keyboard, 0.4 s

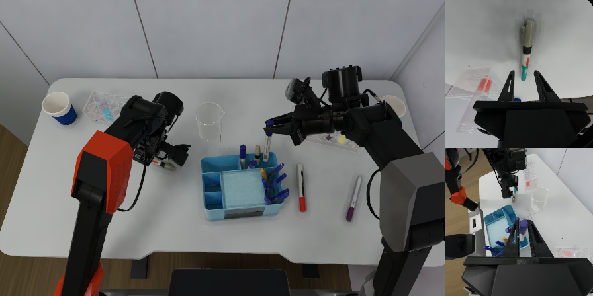R 104 636 377, -86 48 18, 30 20 93, 15. L -215 814 395, -18 98 9, -39 2 -92, 38. Camera 853, -1 89 45, 100 1 0

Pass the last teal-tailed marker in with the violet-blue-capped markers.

R> d2 f53 s5 x15 L> a1 f24 w1 x5
